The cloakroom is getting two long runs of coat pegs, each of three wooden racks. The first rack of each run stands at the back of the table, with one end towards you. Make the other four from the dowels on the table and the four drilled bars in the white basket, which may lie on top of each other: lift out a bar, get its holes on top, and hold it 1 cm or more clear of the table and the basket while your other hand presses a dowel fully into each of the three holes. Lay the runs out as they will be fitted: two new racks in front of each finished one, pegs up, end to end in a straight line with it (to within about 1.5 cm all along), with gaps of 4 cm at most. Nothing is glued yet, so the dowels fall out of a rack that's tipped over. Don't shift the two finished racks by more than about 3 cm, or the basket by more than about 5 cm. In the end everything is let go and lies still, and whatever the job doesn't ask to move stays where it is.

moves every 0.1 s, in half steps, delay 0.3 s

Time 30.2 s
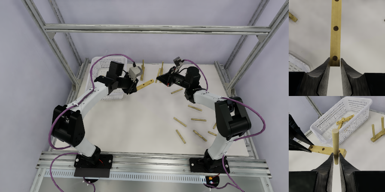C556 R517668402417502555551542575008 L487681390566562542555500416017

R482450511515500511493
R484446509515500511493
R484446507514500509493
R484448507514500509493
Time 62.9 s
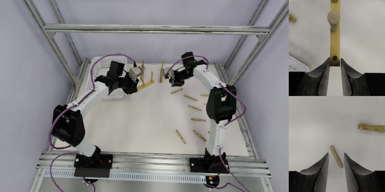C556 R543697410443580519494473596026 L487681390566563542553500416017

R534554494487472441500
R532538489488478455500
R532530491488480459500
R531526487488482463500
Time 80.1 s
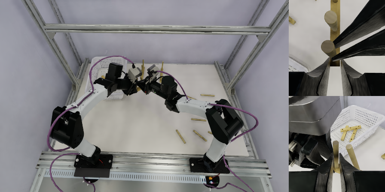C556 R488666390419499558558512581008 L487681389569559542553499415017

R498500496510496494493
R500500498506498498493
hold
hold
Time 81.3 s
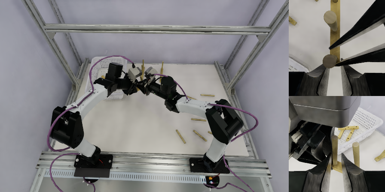C556 R487667389417502556556500583016 L487681390569559543553500415017

R496486496504498506500
R496488496504498506500
R498488494504498504500
R500490494
R504492492
R508494490
R519494481
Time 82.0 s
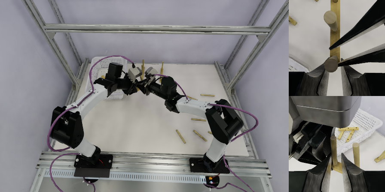C556 R487667389417501555555499583016 L487681390569559543553500415017

R533492474
R554490459496500498500
R572484449494500496500
R578476450494502496500
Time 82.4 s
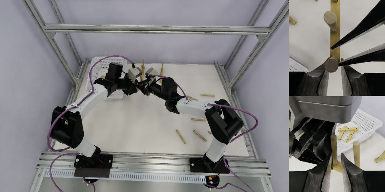C556 R489668388417500555555499583016 L487681389569559543553499415017

R580492456485508489500 L500500502500498500490
R578518458475512479500 L500500504500496500490
R559534469475512477500
R561554469467514472500 L500502508500490500490
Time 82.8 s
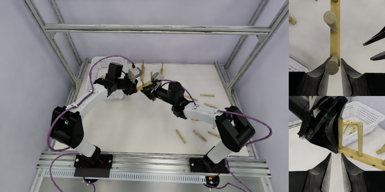C556 R497666379416502554554500584016 L487681389569559543553499415017

R565564469462518466500 L501504512500484500490
R574576463458520460500 L501508518500476500490
R582574456456522456500 L499512522498470500490
R584572454456522456500 L501518524498466502490
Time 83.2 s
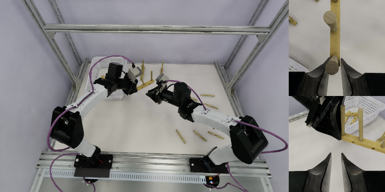C556 R503670373417516554555505583016 L487681391568558545555500416017

R584572452456522454500 L501524524496464502490
R584564454458522454500 L499530526496462502490
R584552454460522456500 L497534528494460502490
R582542452464522458500 L495540528494458502490
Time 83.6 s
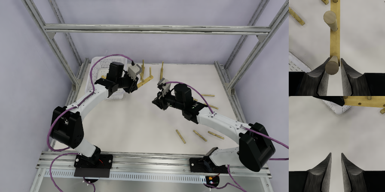C556 R513681366427543553562511577016 L488679394563556554565501424017

R582542448464520458500 L497546528492458502490
R582542446462520458500 L497550530492458502490
R580540446462520458500 L495552530490458502490
R580540446462520458500 L495548532492458504490
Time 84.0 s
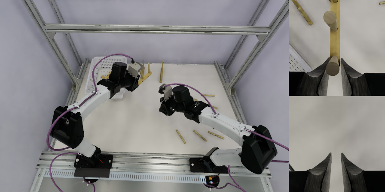C556 R522691359441566547570512570016 L488678398554555564576501435017

R580546444460520458500 L495544532494458502490
R581552442458518456500 L498536534496458502490
R581552440458518454500 L500526538500458500490
R583548442458518454500 L500522540500458500490
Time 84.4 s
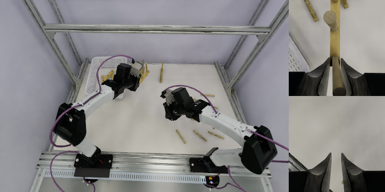C556 R531697351456582538576512563016 L488683400543557570585500448017

R584544444460520454500 L500522540502458500490
R582542446460520456500 L500530540502456500490
R582540446462518456500 L498536538502456502490
R576532450466516460500 L498552536500456502490
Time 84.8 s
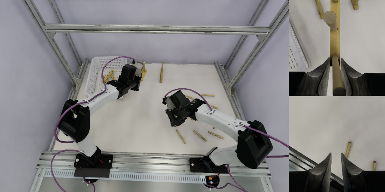C556 R539707343474594521582510557016 L489685404531558576593500462017

R572526455470514463500 L498564536500458502490
R562516461477512469500 L495580528502466502490
R555512467481510473500 L495594520502474502490
R549506472485508477500 L495578512502482502490
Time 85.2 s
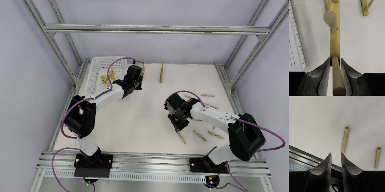C556 R546713337489599507586506551016 L489691408518558579597500478017

R543504474487506481500 L492594502500488504490
R541500476489506482500 L492606498498490504490
R539498478489506482500 L492598496498492504490
R537498480489504484500 L492600496496492506490
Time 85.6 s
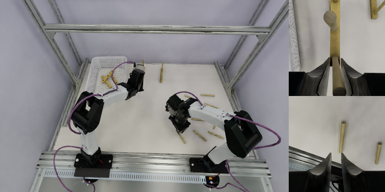C556 R548715336493600503587505549016 L489698411513557581599499485017

R537498480489504484500 L494590496498492506490
R533498480491504486500 L494580498500492504490
R525498483493502488500 L492580492496494506490
R515498487494500492500 L490576490494494506490
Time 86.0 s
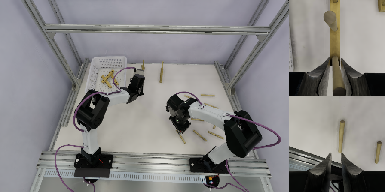C556 R549715335495600502588503548016 L490710411513557581599499486017

R508498492 L490564490494494506490
R502500496 L489560488494494506490
L487560487494494506490
R496500502 L487562485492494506490
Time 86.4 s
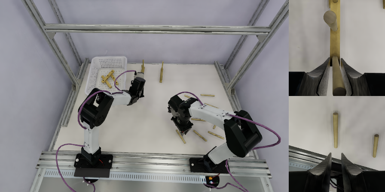C556 R553715333500600499588500547016 L490716412513557581599498486017

R496500504 L485564485492494508490
R496500504 L485564485490494508490
R496500504 L485560485490494508490
R496500504 L485554483490494508490
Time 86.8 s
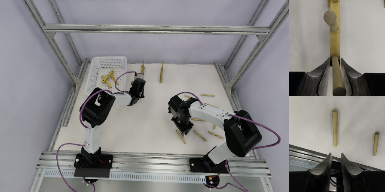C556 R553715333501600498588500547016 L490718412513557582599498486017

R496498504 L485548485492494506490
R496498504 L485544485492494506490
R496498504 L485544485494494506490
R496498504 L485544485492494506490
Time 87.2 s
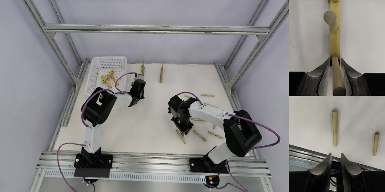C556 R553715333501600498588500547016 L490720412512557581599498486017

R496498502 L485542485492496508490
R496498502 L489528488494496506490
L494510492
L496508494
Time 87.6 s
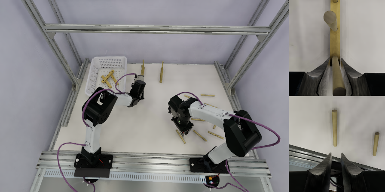C556 R553715333501600498588500547016 L489724411511559580599499487017

L496508494
L496508494
L496508494
L496506494
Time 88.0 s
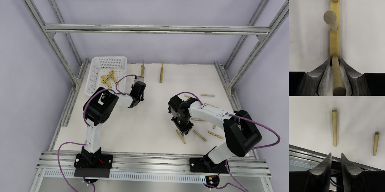C556 R553715333501600498588500547016 L489725411509559580599500489017

L496506496
L496506494
L496506494
L496506494
L496506496
L496506496
L496506496
L496506496
L498506496
L498506494498500502528
L498506494498500502528
L498506496498500502526
L504506494
L506506494496504498500
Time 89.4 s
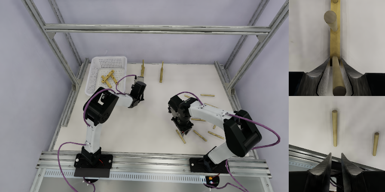C556 R553715333501600498588500547016 L488725411507558581600501491042

L506506494496504498500
L506506494
L506506494
L506506494
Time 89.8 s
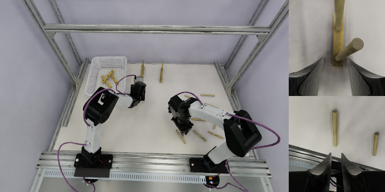C556 R553715333501600498588500547016 L487725411506558581600502491044

L505496486
L503486476
L502456464
L500426456
L502384466
L505340488508498496500
L509346514518496491500
